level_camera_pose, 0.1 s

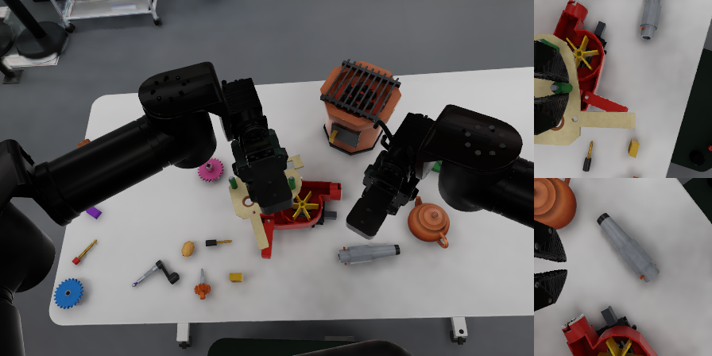R 157 762 286, 1 100 3, -82 -1 57, 10. L -57 710 291, 5 99 -11, -96 2 -29, 13. Camera 854, -8 90 42, 100 9 0
R539690321501600503418499557010 L486678323505599489404502471013

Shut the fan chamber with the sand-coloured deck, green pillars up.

L490675320502599488401501490000
